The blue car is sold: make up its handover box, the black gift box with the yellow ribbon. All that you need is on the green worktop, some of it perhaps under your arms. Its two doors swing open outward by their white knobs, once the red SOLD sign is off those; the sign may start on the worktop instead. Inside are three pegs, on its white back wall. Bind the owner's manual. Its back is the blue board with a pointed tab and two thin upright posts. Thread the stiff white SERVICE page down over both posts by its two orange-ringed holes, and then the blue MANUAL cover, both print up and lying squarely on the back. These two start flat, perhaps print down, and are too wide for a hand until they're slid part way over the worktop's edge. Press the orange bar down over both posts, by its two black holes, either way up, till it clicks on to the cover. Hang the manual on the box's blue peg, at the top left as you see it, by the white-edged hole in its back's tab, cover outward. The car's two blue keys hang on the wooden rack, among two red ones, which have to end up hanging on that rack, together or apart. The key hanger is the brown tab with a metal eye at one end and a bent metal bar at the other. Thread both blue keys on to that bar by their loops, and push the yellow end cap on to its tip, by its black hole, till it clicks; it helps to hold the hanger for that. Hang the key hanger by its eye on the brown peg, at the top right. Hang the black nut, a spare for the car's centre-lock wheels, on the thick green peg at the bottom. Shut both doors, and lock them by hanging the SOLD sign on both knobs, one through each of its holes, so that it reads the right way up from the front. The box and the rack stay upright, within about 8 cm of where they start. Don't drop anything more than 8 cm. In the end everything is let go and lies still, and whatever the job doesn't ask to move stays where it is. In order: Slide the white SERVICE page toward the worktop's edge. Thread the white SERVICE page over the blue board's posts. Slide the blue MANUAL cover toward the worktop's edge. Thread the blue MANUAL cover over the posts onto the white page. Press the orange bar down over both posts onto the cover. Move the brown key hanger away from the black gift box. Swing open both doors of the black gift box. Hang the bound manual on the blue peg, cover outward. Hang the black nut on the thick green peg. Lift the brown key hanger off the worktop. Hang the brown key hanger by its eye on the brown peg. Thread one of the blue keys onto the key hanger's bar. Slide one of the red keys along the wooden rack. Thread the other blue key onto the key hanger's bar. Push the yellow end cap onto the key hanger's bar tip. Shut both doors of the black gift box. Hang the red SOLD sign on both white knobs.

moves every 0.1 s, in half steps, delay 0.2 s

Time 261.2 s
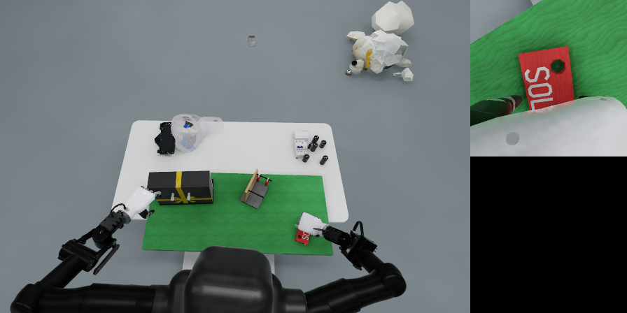C562 R585812312494598483413503550068e613710256 L421761329543590508542472586059e375690243

R502514498
R500514498
R500510498500500500460
R500506498500500500460
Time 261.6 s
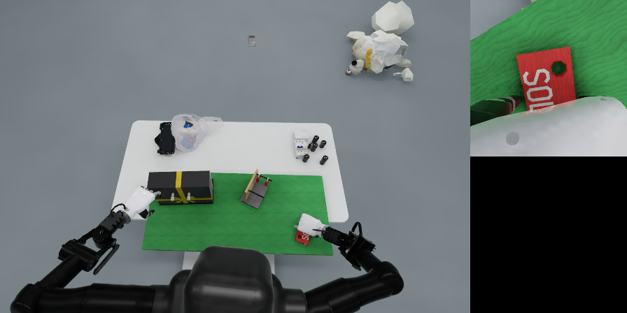C562 R585814312494598483413503550068e613712257 L421761329543590508542472586059e375690243

R502504498500500500460
R502504498498500500460
R502504498498500498460
R502504498
